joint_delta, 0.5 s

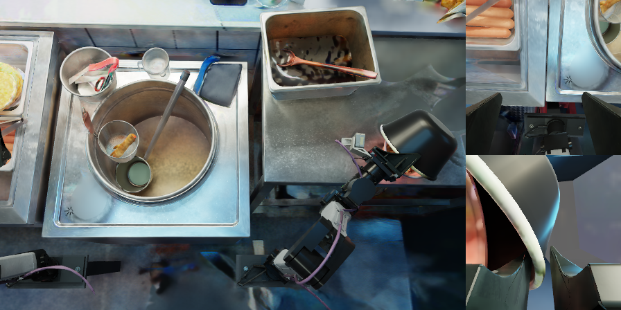R joints -43 91 35 70 5 -93, 291 -679 280, 65 -73 24, -13 20 97, 19. L joints 12 85 111 -87 5 9, 274 391 321, 49 2 -87, 3 -100 -1, 87. Camera 27 -159 1207, 27 -4 -96, 0 -100 5

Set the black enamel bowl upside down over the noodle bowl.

R520309458143526539519
